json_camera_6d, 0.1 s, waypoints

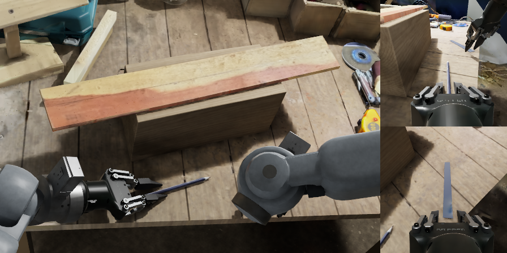R 147 144 993, 13 24 96, 79 56 -25, 39. L -57 122 968, 75 3 66, 40 78 -49, 24. Camera 856, 17 -59 -79
{"right": {"position": [0.147, 0.144, 0.993], "rotation": [0.597, -0.793, 0.123, 0.792, 0.558, -0.247], "gripper": 0.039}, "left": {"position": [-0.057, 0.122, 0.968], "rotation": [0.525, -0.631, -0.572, 0.402, 0.776, -0.487], "gripper": 0.024}}

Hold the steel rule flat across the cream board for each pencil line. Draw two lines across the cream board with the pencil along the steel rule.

{"right": {"position": [0.146, 0.147, 0.996], "rotation": [0.596, -0.793, 0.124, 0.793, 0.556, -0.249], "gripper": 0.000}, "left": {"position": [-0.057, 0.125, 0.968], "rotation": [0.524, -0.635, -0.568, 0.404, 0.772, -0.490], "gripper": 0.000}}
